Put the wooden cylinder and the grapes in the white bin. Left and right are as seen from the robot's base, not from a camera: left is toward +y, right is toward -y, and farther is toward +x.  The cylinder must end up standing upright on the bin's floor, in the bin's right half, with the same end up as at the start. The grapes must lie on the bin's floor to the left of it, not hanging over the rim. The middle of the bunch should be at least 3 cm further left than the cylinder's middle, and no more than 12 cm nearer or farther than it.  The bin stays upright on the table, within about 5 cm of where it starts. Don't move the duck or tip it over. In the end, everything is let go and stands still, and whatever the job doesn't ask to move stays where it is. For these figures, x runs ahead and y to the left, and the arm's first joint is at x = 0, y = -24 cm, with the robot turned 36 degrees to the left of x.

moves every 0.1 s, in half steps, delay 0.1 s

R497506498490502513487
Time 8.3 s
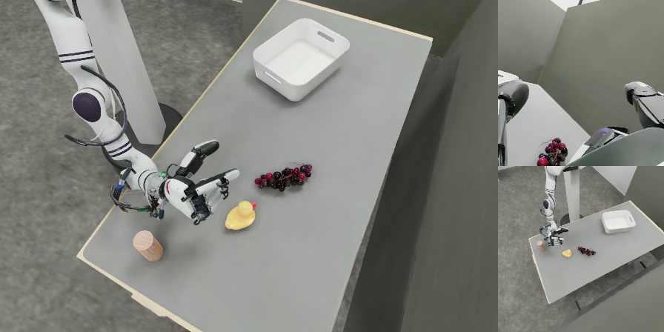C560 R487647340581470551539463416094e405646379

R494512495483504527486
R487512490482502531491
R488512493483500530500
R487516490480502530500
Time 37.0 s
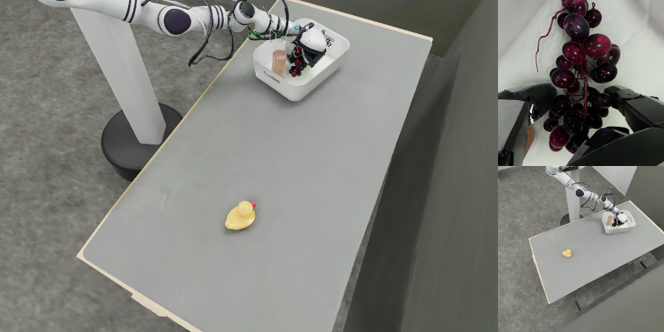C560 R545697473500598517600500499047e450630433

R500498500500500500537
R500496500500500500526
R501496498500500500516
R500478500500500500510
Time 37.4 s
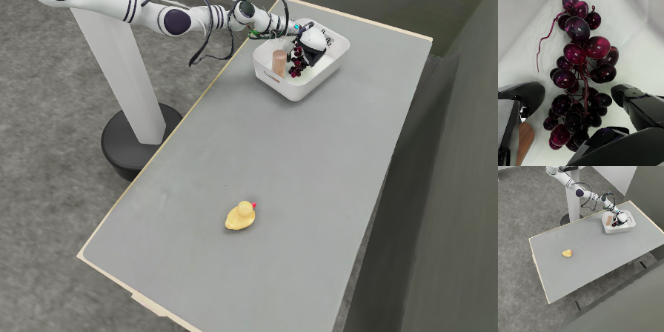C560 R545697473500598517600500499069e450631432

R500460500500500500507
R502426504503502500505
R502402501
R493386500
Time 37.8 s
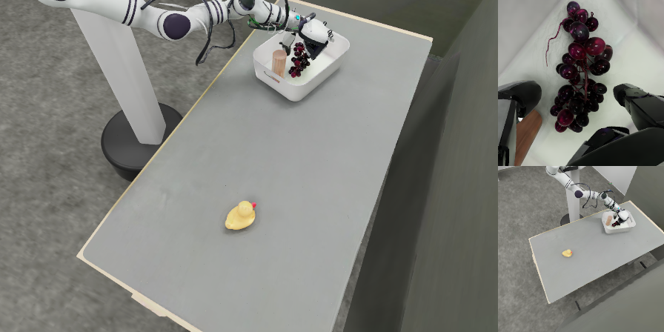C560 R545687473500599516600500499073e450631429

R485384496
R476392492
R471396489
R482438494
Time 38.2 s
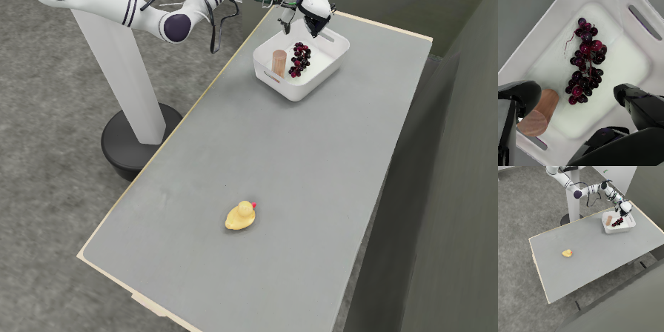C560 R541665471500599517600500498073e453629424

R494478498
hold
hold
hold
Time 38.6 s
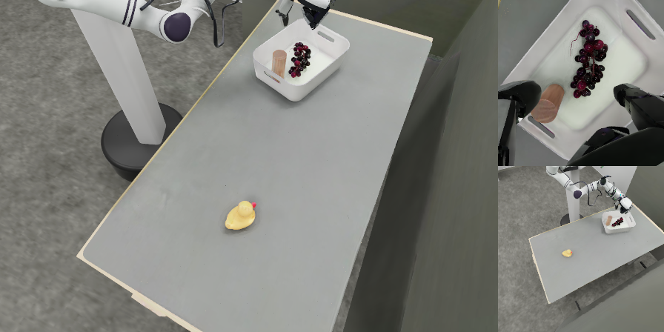C560 R540659471501598517600500498073e454628423

hold
hold
hold
hold
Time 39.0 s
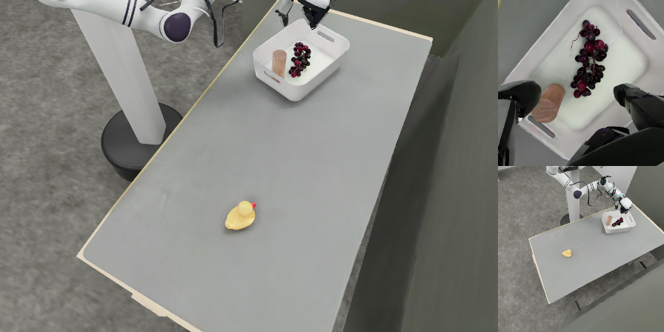C560 R540659471501598517600500498074e454628423

hold
hold
hold
hold
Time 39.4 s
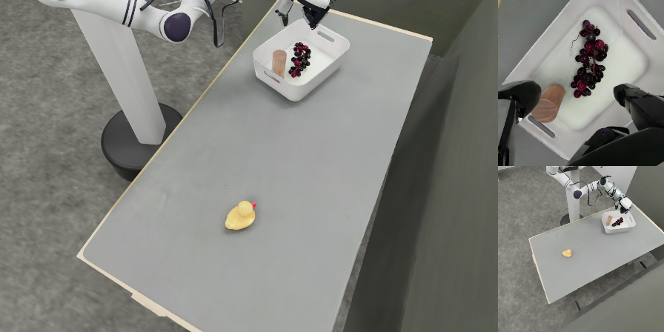C560 R540659471501599517600500498074e454628423

hold
hold
hold
hold
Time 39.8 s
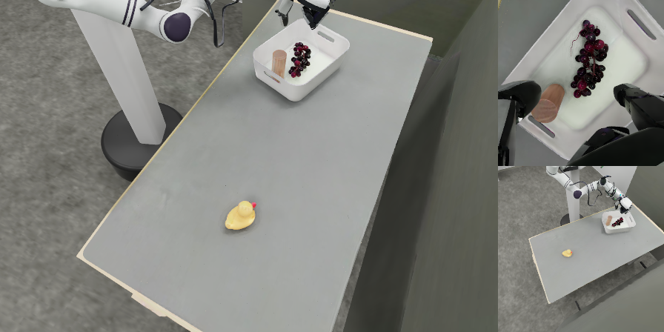C560 R540659471501599517600500498074e454628423

done
